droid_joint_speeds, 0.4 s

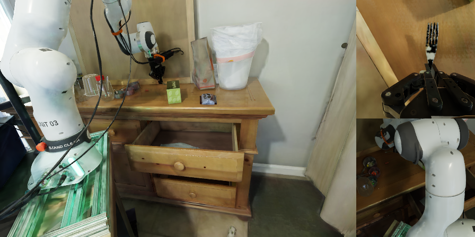R joints 38 29 12 -109 -17 146 -59, 441 510 50, 15 9 -99, -84 -51 -17, 8. Camera 204 -574 353, 26 85 -47, 94 -34 -10

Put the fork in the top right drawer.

[-0.03, -0.59, -0.02, -0.45, 0.20, -0.16, 0.42, 1.00]
